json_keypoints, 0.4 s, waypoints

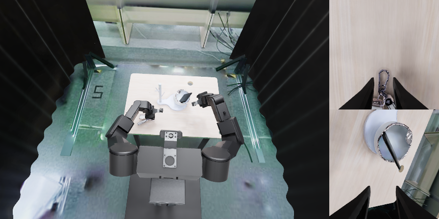R 531 -212 199, 50 32 -81, 73 35 59, 39. L 448 116 43, 0 -29 -96, -100 -3 0, 28. Camera -183 31 1300, 49 0 -87, 4 -100 2
{"right": {"points": [471.1, -250.0, 296.2, 509.2, -222.1, 182.0, 552.3, -201.3, 216.7]}, "left": {"points": [447.3, 150.8, 157.9, 423.8, 115.2, 43.2, 471.8, 116.5, 43.0]}}

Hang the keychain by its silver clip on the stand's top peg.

{"right": {"points": [458.5, -263.6, 293.8, 499.0, -232.3, 181.2, 543.5, -216.0, 217.5]}, "left": {"points": [447.0, 150.3, 156.9, 423.0, 114.2, 42.3, 472.5, 115.8, 42.2]}}
